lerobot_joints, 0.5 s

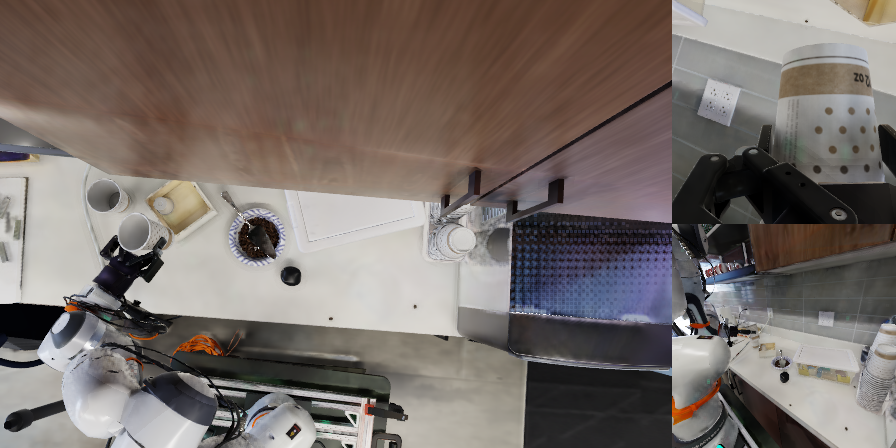R joints 51 16 13 -134 -86 101 127, 422 339 223, 88 -39 -29, 29 90 -33, 74. Camera 350 -92 1560, 11 1 -99, 13 -99 1
{"j1.pos": 50.8, "j2.pos": 15.5, "j3.pos": 13.2, "j4.pos": -133.9, "j5.pos": -86.0, "j6.pos": 101.4, "j7.pos": 127.1, "grip.pos": 85}

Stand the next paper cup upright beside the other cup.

{"j1.pos": 54.9, "j2.pos": 35.6, "j3.pos": 14.4, "j4.pos": -115.6, "j5.pos": -84.9, "j6.pos": 101.9, "j7.pos": 147.8, "grip.pos": 84}
